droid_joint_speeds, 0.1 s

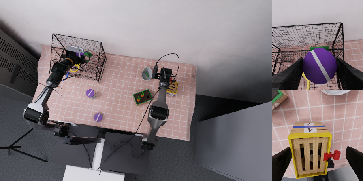R joints -7 112 -91 -6 63 -87, 421 -359 131, 14 -14 -98, 98 -11 16, 99. L joints -13 91 -84 8 39 -11, 456 215 296, 74 -3 -68, -9 -99 -6, 59. Camera -6 -209 1212, 29 4 -96, 14 -99 1

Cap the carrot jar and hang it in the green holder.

[-0.02, -0.01, 0.01, 0.03, -0.03, -0.05, 0.00, 0.00, -0.03, 0.02, -0.06, 0.08, -0.09, 0.83]
